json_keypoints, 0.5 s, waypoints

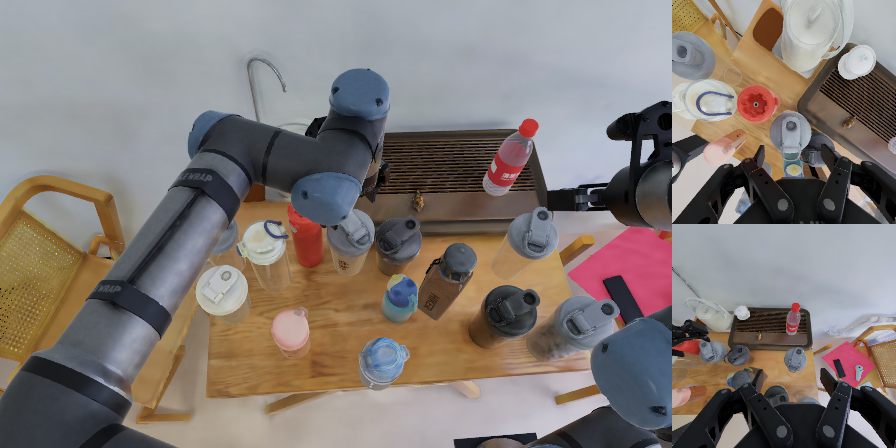R 371 -365 417, 49 -1 -87, 0 -100 1, 88. L 464 -46 242, -1 1 -100, 57 -82 -1, 87. Camera 63 13 997, 45 -3 -89, -7 -100 0
{"right": {"points": [312.6, -363.5, 521.8, 371.6, -311.2, 416.5, 371.3, -418.8, 417.9]}, "left": {"points": [464.4, -46.3, 362.5, 494.1, -89.6, 242.0, 433.4, -1.6, 242.9]}}

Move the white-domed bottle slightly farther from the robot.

{"left": {"points": [451.4, 90.5, 372.0, 498.4, 66.2, 251.7, 403.1, 115.8, 252.4]}}
